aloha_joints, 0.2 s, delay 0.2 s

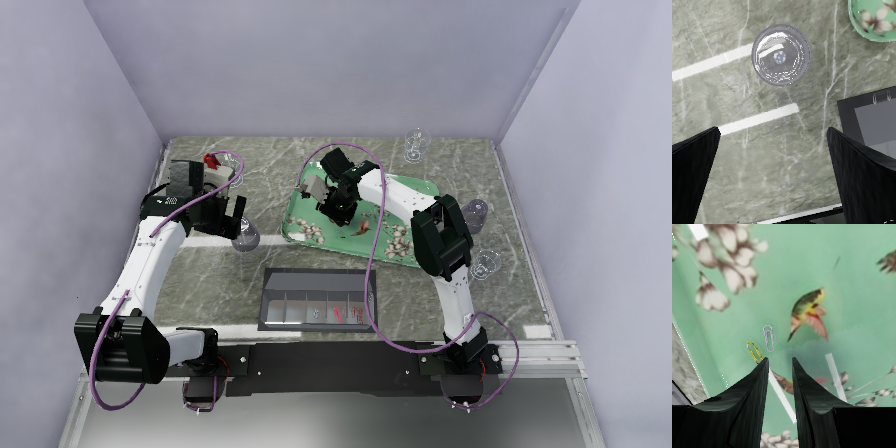R joints 36 124 102 -48 -10 -33, 374 -18 53, 16 34 -93, 94 -32 4, 18. L joints -4 71 63 -48 8 12, 290 276 168, 54 -16 -83, -29 -96 -1, 86. Camera -178 6 948, 52 -1 -86, -1 -100 1
[-0.065, 1.235, 1.096, -0.839, 0.138, 0.206, 1.00, 0.623, 2.164, 1.777, -0.835, -0.180, -0.582, 0.21]

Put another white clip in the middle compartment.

[-0.065, 1.235, 1.096, -0.839, 0.138, 0.206, 1.00, 0.623, 2.201, 1.749, -0.781, -0.237, -0.583, 0.21]
